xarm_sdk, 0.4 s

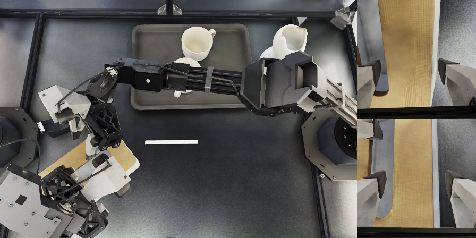R -21 208 111, -57 47 -67, 76 61 -22, 60. L -128 204 86, 18 16 -97, -76 -60 -25, 60. Camera -127 -1 691, 28 -3 -96, -1 -100 2
right.set_servo_cartesian([-21.4, 207.7, 110.7, -162.0, -44.8, 115.5])
right.set_gripper_position(843)
left.set_servo_cartesian([-128.2, 203.6, 85.9, -165.8, 0.7, -51.3])
left.set_gripper_position(841)

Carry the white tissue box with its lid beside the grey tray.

right.set_servo_cartesian([-24.9, 204.4, 88.5, -160.6, -43.2, 115.0])
right.set_gripper_position(850)
left.set_servo_cartesian([-128.1, 203.7, 81.9, -165.8, 0.6, -51.3])
left.set_gripper_position(850)
